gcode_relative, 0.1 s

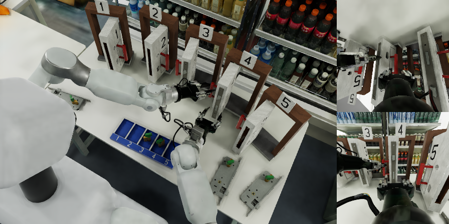R 628 -205 121, 96 0 -27, 0 -100 0, 56. L 702 -148 165, 77 -57 -29, 59 81 0, 31. Camera -13 -343 1179, 44 25 -86, 50 -87 0

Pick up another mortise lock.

T1 G91 G1 X-3.4 Y-0.7 Z-0.2 A-0.2 B0.5 C0.2 S57.5
